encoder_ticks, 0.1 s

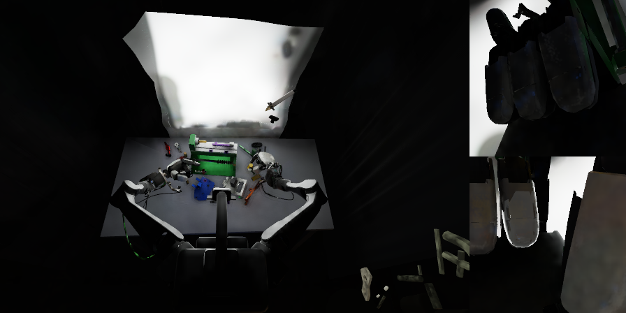R joints -54 -70 80 37 45 -46, 507 -154 41, 17 92 -35, -98 18 0, 34, tips 39 104 69, 43 45 75, 26 76 4, 40 74 -8, 53 73 -26. L joints 65 -68 90 -163 66 115, 395 160 183, -8 -71 70, 84 -42 -33, 89, tips 30 -133 73, 32 -18 78, 20 -73 12, 33 -72 -2, 47 -71 -16. Camera -172 -18 1301, 51 -3 -86, -1 -100 2
1430,1252,2957,2472,2556,1521,34,39,104,69,43,45,75,26,76,4,40,74,-8,53,73,-26,2784,1273,3072,197,2803,3354,89,30,-133,73,32,-18,78,20,-73,12,33,-72,-2,47,-71,-16

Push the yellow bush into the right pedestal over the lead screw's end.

1428,1247,2962,2468,2557,1524,41,39,104,69,43,45,75,26,76,4,40,74,-8,53,73,-26,2784,1273,3072,197,2803,3354,94,31,-132,73,32,-18,78,20,-73,12,33,-72,-2,47,-71,-16
